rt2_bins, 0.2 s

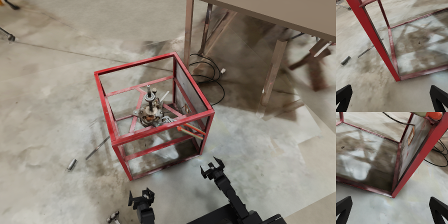R 442 -224 302, 93 1 -36, 12 -95 30, 99. L 442 230 300, 93 0 -36, -12 -94 -31, 99. Camera 104 186 1536, 53 -22 -82, -38 -93 0

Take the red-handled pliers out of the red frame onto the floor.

0 130 129 130 128 128 128 3 128 128 128 128 128 128 2
